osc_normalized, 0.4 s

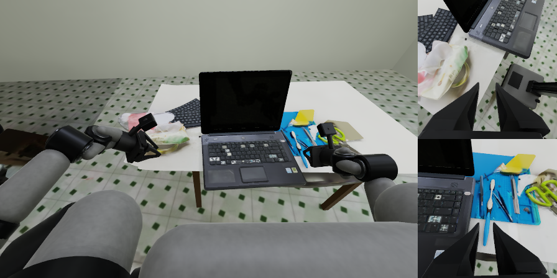R 474 -322 55, 74 8 -67, 11 -99 1, 26. L 435 235 113, 30 -60 -74, -90 -44 0, 32. Base. Camera 64 59 551, 70 0 -72, 0 -100 0

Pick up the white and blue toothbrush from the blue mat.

[0.026, -0.031, -0.120, -0.007, 0.008, -0.183, 0.43, 0.000, 0.000, 0.000, 0.000, 0.000, 0.000, 0.30, 0.000, 0.000, 0.000]
